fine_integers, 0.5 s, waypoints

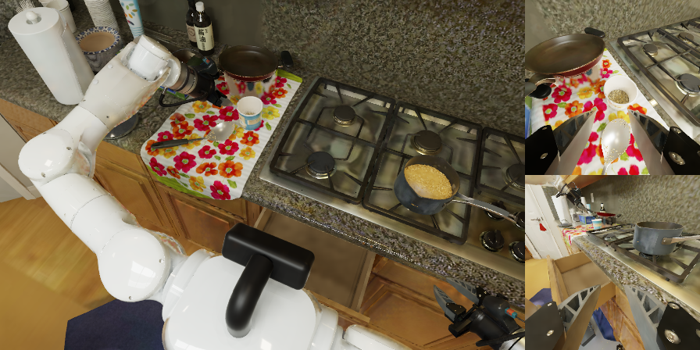R 289 -353 86, 56 72 -41, 79 -62 0, 35. L 576 372 135, 59 -31 -75, -46 -89 0, 50. Camera -99 -67 886, 51 24 -83, 42 -91 0
28858,-35328,8614,-20742,-10034,-13311,3465,57567,37159,13494,27018,-6623,10301,4963

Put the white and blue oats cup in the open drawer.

28866,-35341,8630,-20762,-10034,-13296,3546,62867,35985,12547,27721,-6249,9550,4454
